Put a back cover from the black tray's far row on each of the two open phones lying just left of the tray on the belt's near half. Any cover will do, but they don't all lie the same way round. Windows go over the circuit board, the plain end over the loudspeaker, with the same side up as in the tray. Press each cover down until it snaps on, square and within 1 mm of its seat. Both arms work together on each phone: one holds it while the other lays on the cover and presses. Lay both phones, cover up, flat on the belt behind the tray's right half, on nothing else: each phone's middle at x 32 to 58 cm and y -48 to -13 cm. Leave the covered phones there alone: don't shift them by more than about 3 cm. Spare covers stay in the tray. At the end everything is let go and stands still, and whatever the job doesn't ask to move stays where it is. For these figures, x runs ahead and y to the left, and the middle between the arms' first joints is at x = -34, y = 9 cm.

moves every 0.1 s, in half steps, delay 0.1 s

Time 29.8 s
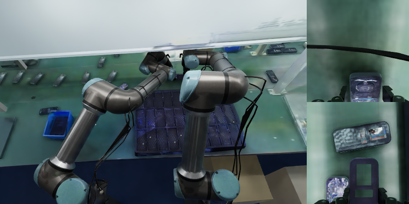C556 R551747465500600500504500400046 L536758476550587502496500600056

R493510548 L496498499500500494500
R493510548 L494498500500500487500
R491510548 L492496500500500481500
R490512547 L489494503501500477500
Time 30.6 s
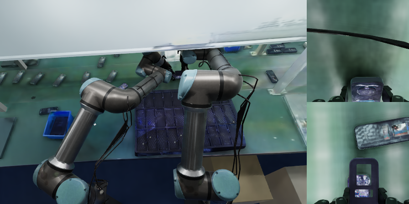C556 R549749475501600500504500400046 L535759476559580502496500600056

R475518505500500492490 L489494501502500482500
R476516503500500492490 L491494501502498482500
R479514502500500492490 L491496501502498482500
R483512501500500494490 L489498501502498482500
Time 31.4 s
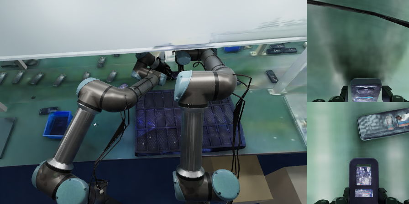C556 R544751476507600500504500400046 L534757476570571503496500600056

R488510498 L496502501
R488510498500500494490 L496502501
R490510499
R490510499
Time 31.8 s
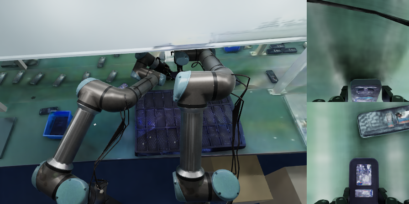C556 R543752476509600500504500400046 L533757476571571503496500600056

R489510501
R489510501501500496490
R489510501
R489510501499500496490
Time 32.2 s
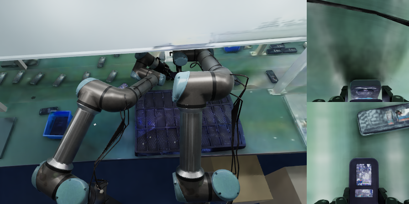C556 R541753476510599501504500400046 L533757476571571503496500600056

R492510500
R494510498
R494510498
R496512499
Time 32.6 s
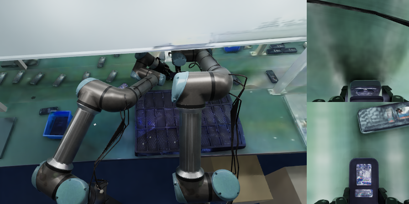C556 R541753476511599501504500400046 L533758476570571503496500600056

R496512499
R498512499
R498512499
R498512499
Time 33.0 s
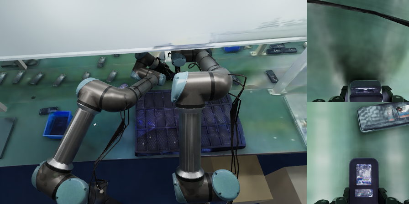C556 R540754476512599500504500400046 L533758476570571503496500600056

R498514499
R498514499
R499514497
R501514498
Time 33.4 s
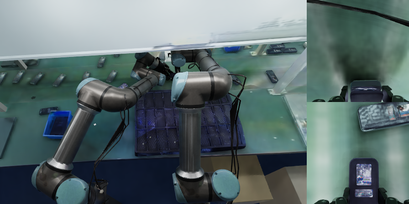C556 R540755476512599501504500400046 L533758476570571503496500600056

R501512498
R501510498
R501508498 L502498501500500500460
R501508498 L502498501500500500460
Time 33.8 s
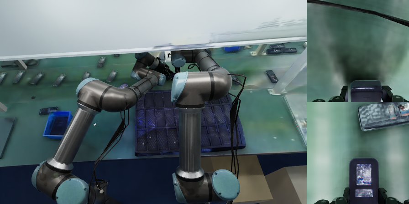C556 R540756476512599501504500400046 L533758476570571503496500600056

R501506498 L500498500500500500460
R501506498
L500500500498500499460
L500500500498500499460
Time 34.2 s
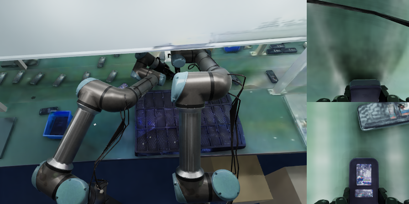C556 R540756476512599500504500400046 L533757476570571503496500600046

L500500500498500499460
L500500500500500500460
hold
hold
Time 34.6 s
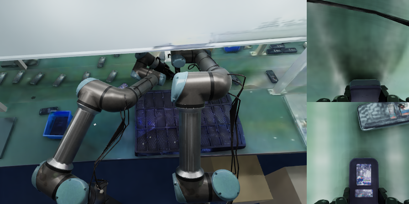C556 R540757476512599500504500400046 L533757476570571503496500600046

R498502499501500503490
R498502499500500508490
R498504499500500513490
R497504501500500515490
R497504501499500516490
R497504501499500516490
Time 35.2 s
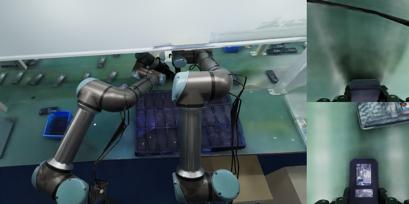C556 R540757476508600500503500400046 L533757476570571503496500600046

R496504501500500515490
R496504499500500513490
R498506499501500509490
R498508499500500506490
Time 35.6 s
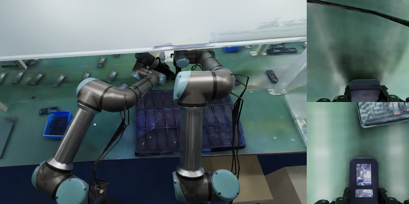C556 R540758476502600500503500400046 L533757476570571503496500600046

R498506499
R498506499
R498506499
R498506499
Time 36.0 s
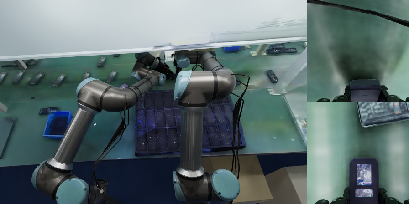C556 R540758476500600500503500400046 L533757476570571503496500600046

R498506499 L500500500498500499518
R498506499 L500500500499500497518
R498506499 L500500500501500498518
R498506499 L500500500501500498518
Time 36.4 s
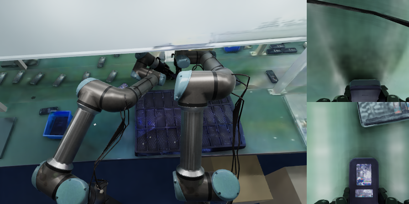C556 R540758476500600500503500400046 L533757476570571503496500600046

R498506499 L500500500501500498518
R498506499 L498502499500500500505
R498506499
R498506499
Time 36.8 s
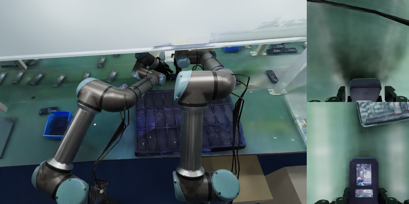C556 R540758476500600500503500400046 L533757476571571503496500600063

R498506499
R498506499
R498506499
R498504499
R498504499
R498504499
R498506499
R498500499
R498494499
R498492499
R498490499
R498490499
R497490501
R499492502
R499492502
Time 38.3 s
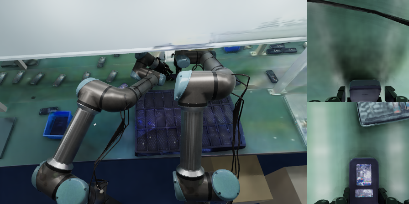C556 R540758476500600499503499400046 L533757476571571503496500600063

R499492504
R499492504
R499492504
R499492502
R499494502
hold
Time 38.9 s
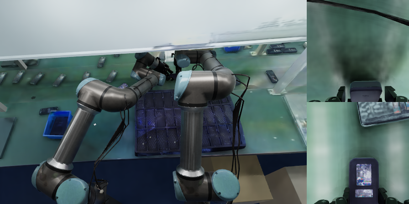C556 R540757476500600500503500400046 L533757476571571503496500600063

hold
hold
hold
hold
R501506498500500500514 L494490500
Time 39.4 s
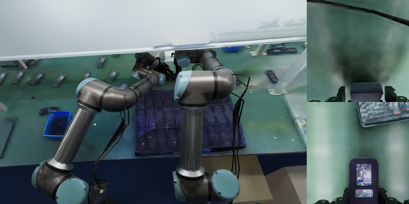C556 R540757476500600500503500400046 L533757476571571503496500600063

R501508498500500500506 L487480500
R501512498500500500506 L484470499
R501512498500500500506 L475468499
R501510498500500500505 L472466496
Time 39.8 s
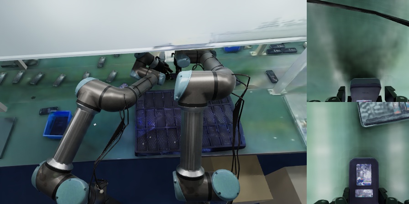C556 R540757476500600500503500400051 L532755476571571503496500600063

R501510498 L468466494
R501508498 L464470493
R501508498 L459476489
R501508498 L457480489
